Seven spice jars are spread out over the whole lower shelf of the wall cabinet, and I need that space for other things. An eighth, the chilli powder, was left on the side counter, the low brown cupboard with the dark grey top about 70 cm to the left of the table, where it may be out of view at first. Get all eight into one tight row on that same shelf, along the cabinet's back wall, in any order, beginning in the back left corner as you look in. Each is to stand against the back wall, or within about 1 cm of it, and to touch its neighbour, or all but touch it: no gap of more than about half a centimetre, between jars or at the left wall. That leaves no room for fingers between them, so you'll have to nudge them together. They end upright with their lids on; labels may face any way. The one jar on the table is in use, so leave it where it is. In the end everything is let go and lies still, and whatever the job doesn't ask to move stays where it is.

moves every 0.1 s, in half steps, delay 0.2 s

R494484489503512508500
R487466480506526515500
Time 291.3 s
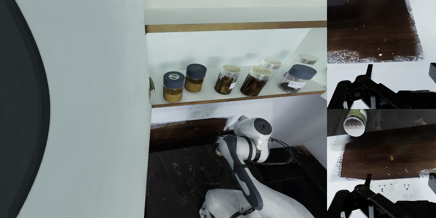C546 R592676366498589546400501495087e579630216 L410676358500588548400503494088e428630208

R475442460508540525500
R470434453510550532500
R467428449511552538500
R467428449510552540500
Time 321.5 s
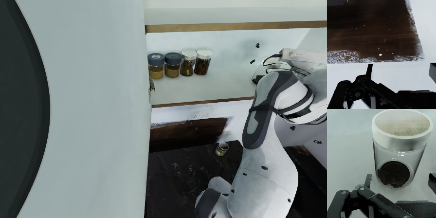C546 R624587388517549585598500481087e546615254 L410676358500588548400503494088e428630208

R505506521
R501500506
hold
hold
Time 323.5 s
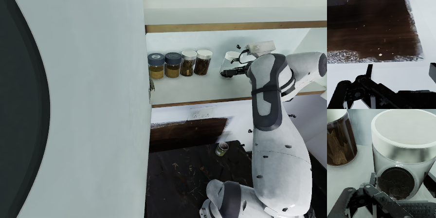C546 R586589412466550580592500539076e564607261 L410676358500588548400503494088e428630208

R462498523500486500490
R477500519
R483502518
R479502517
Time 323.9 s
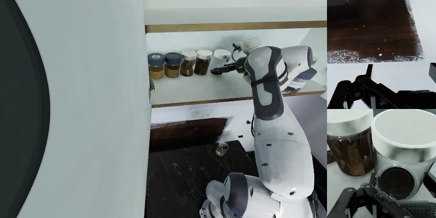C546 R575589418455550574585500552076e569605267 L410676358500588548400503494088e428630208

R488502512
R497500506
hold
hold
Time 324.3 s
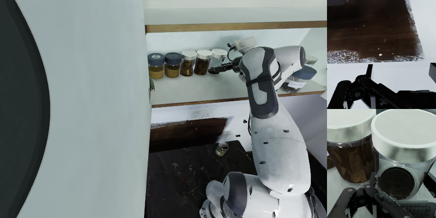C546 R572589421455550574585500552076e569605268 L410676358500588548400503494088e428630208

R500500500500500500514
R500500500500500500512
R500500500500500500512
R500500500500500500505
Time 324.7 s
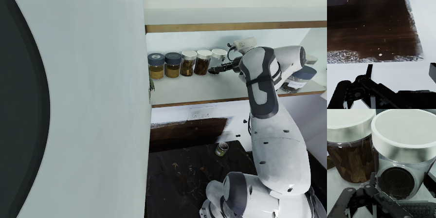C546 R572589421455550574585500552079e569605268 L410676358500588548400503494088e428630208

R513494478
R529488456
R553486429500504500500
R564490422500506500500
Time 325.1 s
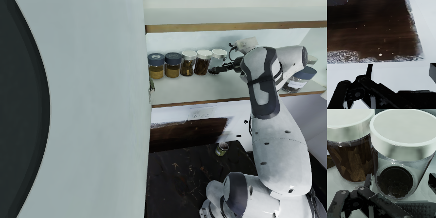C546 R574588418455550574585500552087e569605266 L410676358500588548400503494088e428630208

R579496416502512500500
R586496411502514500500
R588498406502516500500
R586498405500514500500
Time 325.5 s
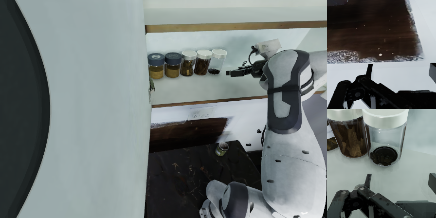C546 R586586405459549576588500547087e566607259 L410676358500588548400503494088e428630208

R588496410500514500500
R588496410500514500500
R590496410502514498500
R591496412502512498500
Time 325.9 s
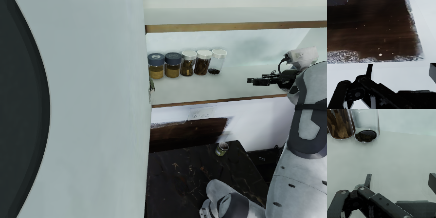C546 R605584385468548581593500537087e561610250 L410676358500588548400503494088e428630208

R596496423502510500500
R603494432500508500500
R615492458500500500500e562478519
R623490477502494500500e586470537
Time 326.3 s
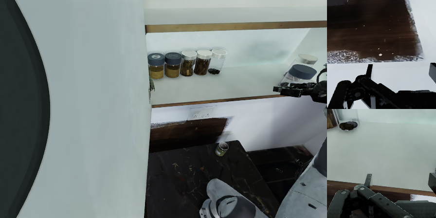C546 R628583365477547585596500527087e562612247 L410676358500588548400503494088e428630208

R619490513502486500500
R609490532502482500500
R576488535500482500500
R557490528500486500500
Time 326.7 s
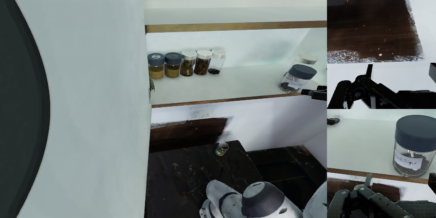C546 R652582362472545585595500531087e577607255 L410676358500588548400503494088e428630208

R521490509500494500500
R504492499
R494496497
hold
